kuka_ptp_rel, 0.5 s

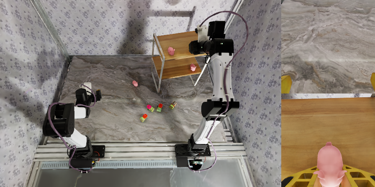R joints -3 106 131 -68 -10 -10, 464 -294 376, 73 15 -67, 19 -98 -1, 22. L joints 2 90 22 40 1 1, 378 329 70, 87 5 -48, 5 -100 -1, 93. Camera -167 0 959, 51 -1 -86, -1 -100 0

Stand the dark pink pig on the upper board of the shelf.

R: PTP_REL {A1 0.12, A2 -2.06, A3 -8.17, A4 5.82, A5 0.06, A6 0.11}
R: GRIP(17.4)
